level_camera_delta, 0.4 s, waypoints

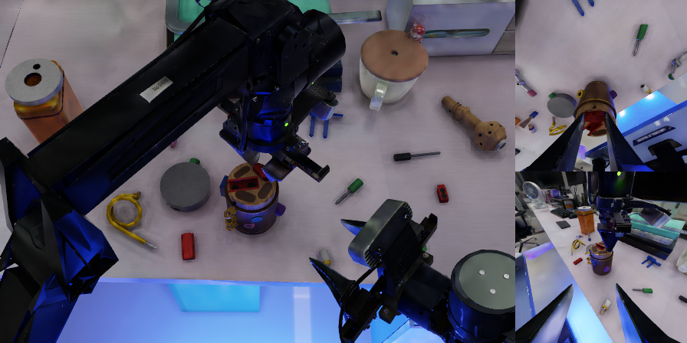R 86 557 204, -72 33 61, 65 0 76, 59. L 3 573 317, -1 100 -1, 75 0 -66, 26. Camera 682, -1 88 48, 100 1 0

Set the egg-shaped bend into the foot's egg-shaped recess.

R500500500500500500501 L500500500500500500513
